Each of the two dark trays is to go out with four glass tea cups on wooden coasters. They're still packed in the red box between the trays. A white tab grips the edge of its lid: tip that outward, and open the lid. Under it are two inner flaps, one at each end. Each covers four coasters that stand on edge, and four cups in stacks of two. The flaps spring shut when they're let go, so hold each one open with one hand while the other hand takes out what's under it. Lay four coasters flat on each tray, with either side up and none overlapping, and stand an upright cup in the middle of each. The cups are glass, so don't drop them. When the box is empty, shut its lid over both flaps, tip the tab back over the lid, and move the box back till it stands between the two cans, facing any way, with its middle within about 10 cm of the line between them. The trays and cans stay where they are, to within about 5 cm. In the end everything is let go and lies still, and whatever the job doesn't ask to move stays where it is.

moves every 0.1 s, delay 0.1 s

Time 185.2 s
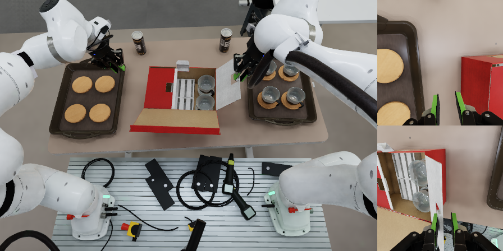C565 R541687385465593491594535496025e600607277 L426700406529596505596471505029e388606287

L532502497499502507500
L532502496499502507500
L532502496499502506500
L533501496499502506500
L532501497499501505500
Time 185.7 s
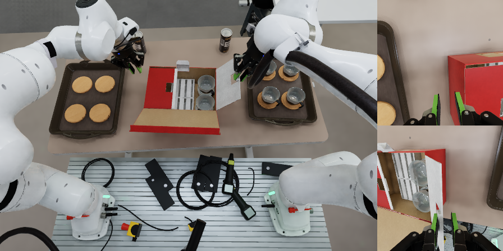C565 R541687385465593491594535496025e600607277 L444701404518598503598482501028e393606291

L533502497500501504500
L532502497500501504500
L532502496499501504500
L533501497499501504500
L533501498499501503500
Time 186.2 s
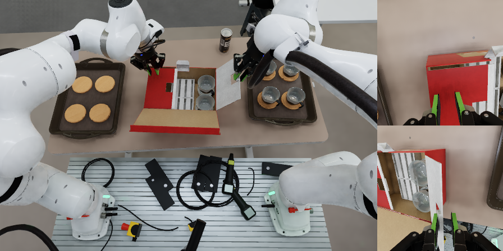C565 R541687385465593491594535496025e600607277 L461701403511599502599489499028e398607297

L533502497500500503500
L532502497500500504500
L533502496500501504500
L533501497500501504500
L533501497500501503500
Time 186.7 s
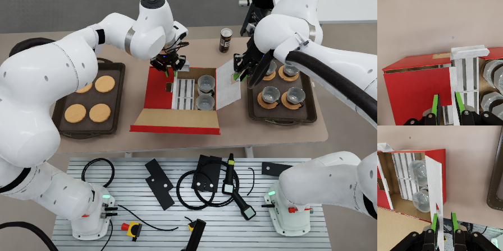C565 R541687385465593491594535496025e600607277 L479702401506600501600494498028e405610304

L533501498499501504500
L532501497499501504500
L519501500
L515501499
L514501499500500502500
